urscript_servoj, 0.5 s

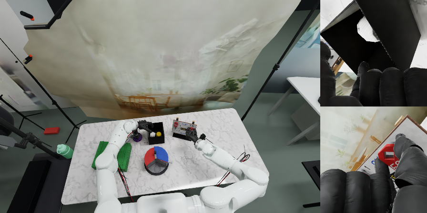R joints -46 -21 14 -99 -134 8 1, 551 -293 208, 85 -35 -41, -39 -92 -2, 26, tips 4 -116 200, 3 -157 198, -9 -122 125, 3 -126 100, 12 -120 79. L joints 19 -72 -7 -36 -13 -21 -34, 598 44 172, -44 -68 -58, 87 -17 -46, 60, tips -39 103 222, -31 174 205, -22 124 120, -8 125 110, 5 126 101. Camera -46 -7 1296, 62 -4 -78, -10 -99 -3
servoj([-0.8076, -0.3683, 0.2475, -1.7211, -2.3314, 0.1350, 0.0166]) # right
rq_move(187) # right
set_thumb([0.004, -0.116, 0.200]) # right
set_index([0.003, -0.157, 0.198]) # right
set_middle([-0.009, -0.122, 0.125]) # right
set_ring([0.003, -0.126, 0.100]) # right
set_little([0.012, -0.120, 0.079]) # right
servoj([0.3274, -1.2567, -0.1145, -0.6240, -0.2202, -0.3741, -0.5909]) # left
rq_move(92) # left
set_thumb([-0.039, 0.103, 0.222]) # left
set_index([-0.031, 0.174, 0.205]) # left
set_middle([-0.022, 0.124, 0.120]) # left
set_ring([-0.008, 0.125, 0.110]) # left
set_little([0.005, 0.126, 0.101]) # left

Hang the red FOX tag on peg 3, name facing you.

servoj([-0.8034, -0.4119, 0.2442, -1.6384, -2.3441, 0.1569, -0.0014]) # right
rq_move(231) # right
set_thumb([0.004, -0.117, 0.200]) # right
rq_move(79) # left
set_thumb([-0.040, 0.102, 0.222]) # left
set_index([-0.032, 0.175, 0.205]) # left
